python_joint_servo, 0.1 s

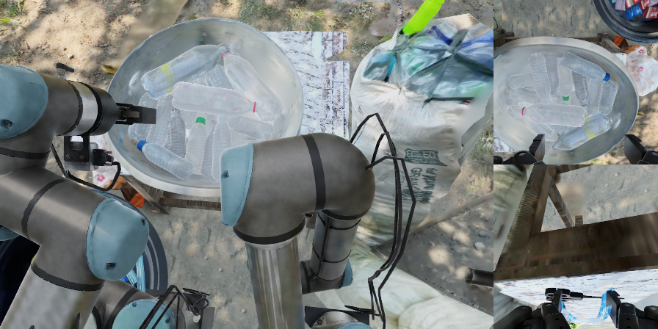R joints 105 -47 156 -249 -115 18, 393 -84 556, 78 -22 -58, 27 96 -1, 54. L joints 72 -126 113 -103 -81 -17, 377 266 934, 46 0 -89, 0 100 0, 88. Camera 71 -15 1498, 37 7 -93, 10 -99 -4
right.servo_j([1.828, -0.827, 2.722, -4.346, -2.005, 0.315])
right.gripper.move(0.054)
left.servo_j([1.249, -2.194, 1.969, -1.801, -1.421, -0.292])
left.gripper.move(0.088)

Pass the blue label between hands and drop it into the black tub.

right.servo_j([1.823, -1.279, 2.809, -3.916, -2.029, 0.224])
right.gripper.move(0.014)
left.servo_j([1.246, -2.187, 1.964, -1.795, -1.422, -0.303])
